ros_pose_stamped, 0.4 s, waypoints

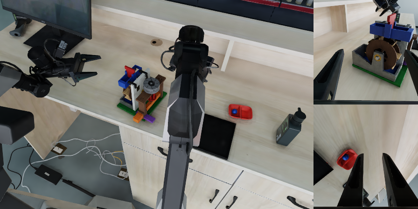R 467 -391 141, 54 -42 -73, 70 -26 67, 22. L 440 0 138, 19 -97 17, -98 -19 1, 80. Camera -140 -330 704, 62 11 -78, 20 -98 2
right_pose: {position: {x: 0.4665, y: -0.3908, z: 0.1408}, orientation: {x: 0.785, y: 0.499, z: 0.126, w: 0.345}}
right_gripper: {position: 0.0224}
left_pose: {position: {x: 0.4401, y: 0.0001, z: 0.1376}, orientation: {x: 0.500, y: -0.407, z: 0.587, w: 0.488}}
left_gripper: {position: 0.0799}

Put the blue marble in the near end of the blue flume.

right_pose: {position: {x: 0.4434, y: -0.4707, z: 0.0864}, orientation: {x: 0.700, y: 0.673, z: 0.020, w: 0.236}}
right_gripper: {position: 0.0228}
left_pose: {position: {x: 0.4402, y: 0.0001, z: 0.1377}, orientation: {x: 0.500, y: -0.407, z: 0.587, w: 0.489}}
left_gripper: {position: 0.0804}
